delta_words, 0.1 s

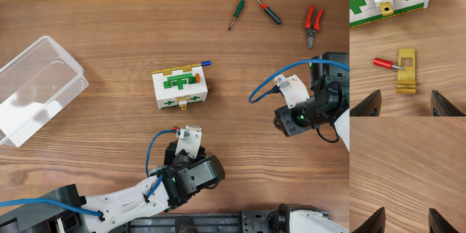R 279 640 195, -7 99 15, 92 1 39, 40. L 35 731 153, 12 71 70, 99 -1 -16, 45. Camera 786, 0 95 31, 100 0 0

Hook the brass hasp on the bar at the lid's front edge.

R right 0 tipaway 0 open 1 L left 1 down 12 away 5 tipaway 0 close 1
